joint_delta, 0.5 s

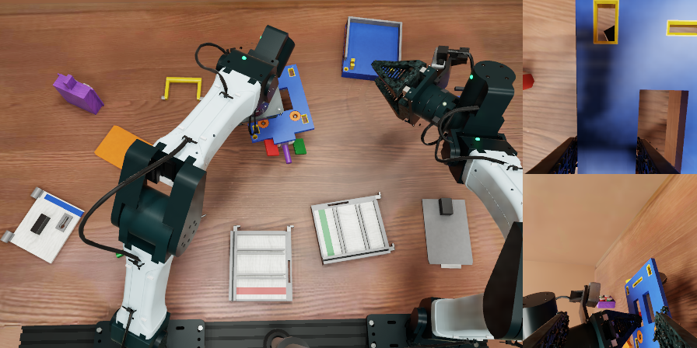R joints -7 90 50 19 -50 60, 431 -176 219, 69 67 -25, -2 -33 -94, 49. L joints -27 125 102 -54 -9 -38, 432 53 91, 28 3 -96, 20 -98 3, 31. Camera 18 46 899, 33 -1 -95, -3 -100 0

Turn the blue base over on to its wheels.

R500500500500500500501 L495536521494490511489
